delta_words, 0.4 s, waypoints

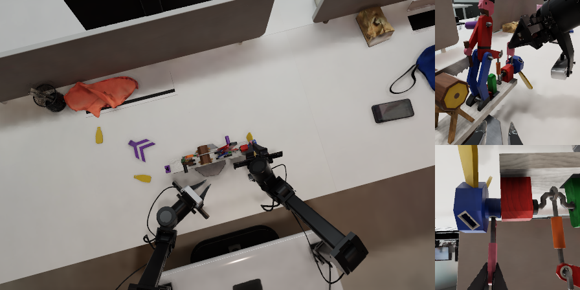R 122 1198 197, -22 60 77, -97 -4 -25, 6. L -40 1198 56, 70 16 70, 71 -1 -71, 19. Camera 1353, 0 99 16, 100 0 0

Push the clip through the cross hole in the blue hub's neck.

R down 4 tipnear 1 cw 1 close 6 L right 0 ccw 1 open 1
